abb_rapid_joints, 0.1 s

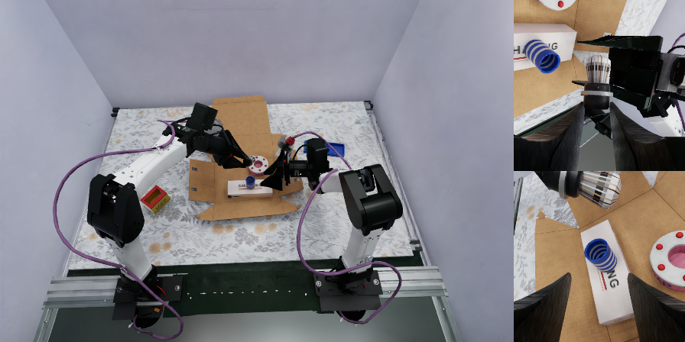R joints 13 106 46 36 -66 1, 335 -65 97, 15 97 -17, 90 -21 -38, 59. L joints -27 106 89 -39 30 -60, 348 3 179, 22 -67 -71, 31 -64 70, 26. Camera -144 -28 913, 53 -1 -85, -3 -100 -1
T_ROB_R: MoveAbsJ [13.2,105.9,45.6,36.0,-66.2,1.1], vmax, fine, tool0;
T_ROB_R: g_MoveTo 59.3;
T_ROB_L: MoveAbsJ [-27.1,105.6,89.5,-39.0,29.9,-60.5], vmax, fine, tool0;
T_ROB_L: g_MoveTo 25.8;

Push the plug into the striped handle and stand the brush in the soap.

T_ROB_R: MoveAbsJ [11.1,104.5,53.8,18.9,-66.1,22.9], vmax, fine, tool0;
T_ROB_R: g_MoveTo 59.7;
T_ROB_L: MoveAbsJ [-27.2,101.6,80.0,-13.5,35.1,-41.8], vmax, fine, tool0;
T_ROB_L: g_MoveTo 0.0;
